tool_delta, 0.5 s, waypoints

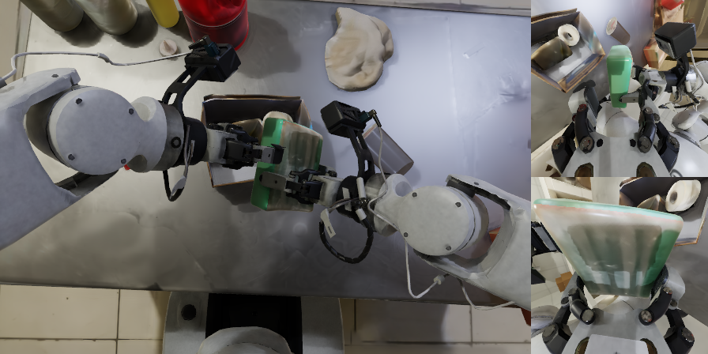R 47 609 52, -71 66 26, 69 72 4, 119. L 0 542 87, 68 73 3, 71 -65 -26, 68. Camera 861, 2 100 9, 100 -2 0

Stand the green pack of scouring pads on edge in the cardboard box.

R500500500500500500460 L501501546500500500501
